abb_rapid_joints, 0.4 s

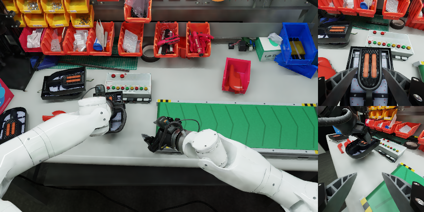R joints -36 -41 31 -122 81 44 -21, 472 40 99, 56 63 -53, 75 -67 0, 61. L joints -30 -42 32 -104 -147 17 56, 578 202 102, 63 6 -77, 9 -100 0, 59. Camera -9 -12 965, 56 2 -83, -2 -100 -4
T_ROB_R: MoveAbsJ [-35.7,-41.1,31.1,-121.8,81.4,44.2,-21.3], vmax, fine, tool0;
T_ROB_R: g_MoveTo 61.1;
T_ROB_L: MoveAbsJ [-30.1,-42.2,31.8,-103.6,-147.2,16.8,55.6], vmax, fine, tool0;
T_ROB_L: g_MoveTo 58.8;

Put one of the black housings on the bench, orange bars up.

T_ROB_R: g_MoveTo 60.3;
T_ROB_L: MoveAbsJ [-24.9,-48.0,30.1,-102.8,-146.2,10.9,56.4], vmax, fine, tool0;
T_ROB_L: g_MoveTo 17.5;
